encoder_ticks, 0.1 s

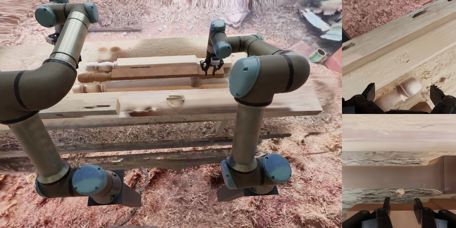R joints 92 -60 89 -113 -90 3, 621 -220 83, -11 0 -99, 1 100 0, 40. L joints 89 -64 67 -72 -78 28, 578 547 255, -36 22 -91, 52 85 0, 88. Camera -162 43 1017, 48 -1 -88, -5 -100 -2
3091,1364,3062,760,1021,2083,40,3056,1325,2814,1229,1159,2372,88

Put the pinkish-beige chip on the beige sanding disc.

3091,1371,3074,740,1021,2083,40,3056,1325,2814,1229,1159,2372,87
